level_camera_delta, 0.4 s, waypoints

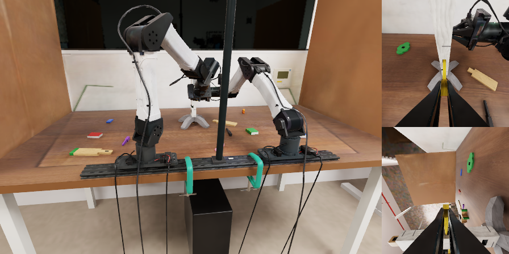R 14 222 1126, -99 1 -10, 1 100 -5, 9. L 27 216 956, -13 57 81, 99 -1 17, 11. Camera 378, 0 36 93, 100 0 0

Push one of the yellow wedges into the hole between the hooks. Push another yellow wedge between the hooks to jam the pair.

R498501494500497500491 L500500500500500500489
